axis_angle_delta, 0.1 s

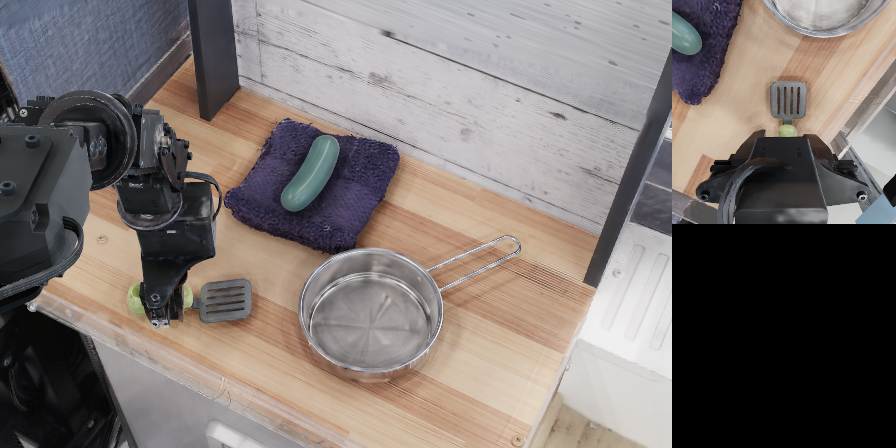R 267 125 26, 1 2 -100, -85 -53 -2, 34. Camera -2 -159 618, 51 29 -81, 49 -87 0

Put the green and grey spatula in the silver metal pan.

position: -0.2 -0.1 -1.0; rotation: -0.09 0.92 -0.38 1.1; gripper: 3.0
